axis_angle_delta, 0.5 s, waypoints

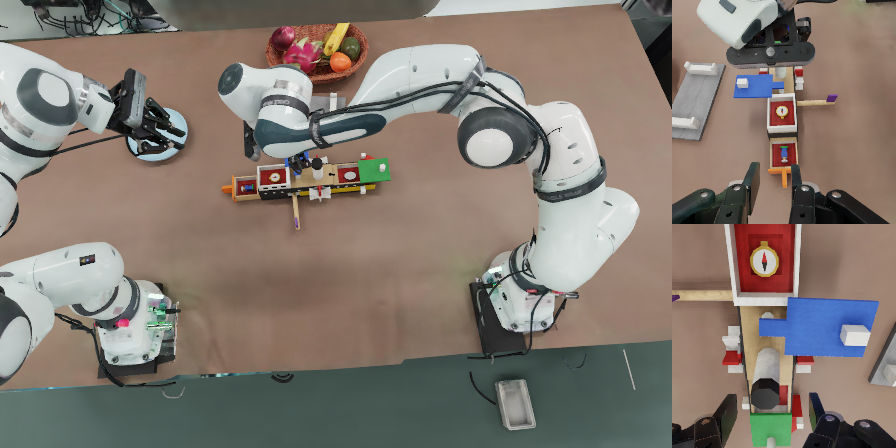R 347 27 176, 4 -37 -93, 100 5 2, 60. L 327 321 316, 2 -58 -81, -100 0 -3, 26. Camera -203 -15 1121, 34 -2 -94, -8 -100 -1

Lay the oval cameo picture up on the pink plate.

right position: -1.0 -0.7 1.0; rotation: -0.09 0.86 0.50 2.8; gripper: 6.1
left position: -0.2 -0.5 -0.1; rotation: -0.03 -0.22 0.97 1.7; gripper: 2.6
